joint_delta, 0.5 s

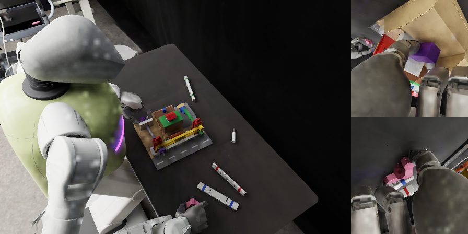R joints -36 -31 110 108 -127 13 8, 291 -352 9, 25 44 -86, -87 49 0, 48, tips -46 -64 203, -43 -121 201, -20 -74 103, 1 -77 96, 20 -84 87. L joints -14 -47 61 127 -133 8 -23, 292 80 70, 16 -48 -86, 99 10 12, 20, tips -43 79 197, -42 108 198, -20 74 102, 0 76 96, 18 82 86. Camera 68 -598 1023, 30 52 -80, 86 -50 0

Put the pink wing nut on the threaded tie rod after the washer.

R480498534550519536482452 L500500500500500500500480t500500500i500500500
